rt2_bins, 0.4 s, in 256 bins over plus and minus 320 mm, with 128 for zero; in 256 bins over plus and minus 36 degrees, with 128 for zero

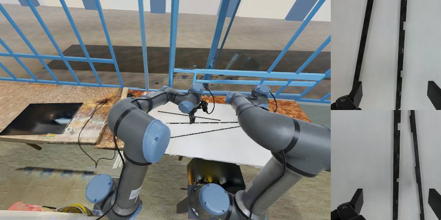R 537 -579 108, 0 -2 -100, -100 -9 0, 87. L 509 -194 109, 0 -3 -100, -99 -13 0, 87. Camera -80 -30 899, 64 3 -77, 8 -100 3

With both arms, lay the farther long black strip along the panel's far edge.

0 128 128 128 128 128 128 1 127 126 126 129 128 127 1
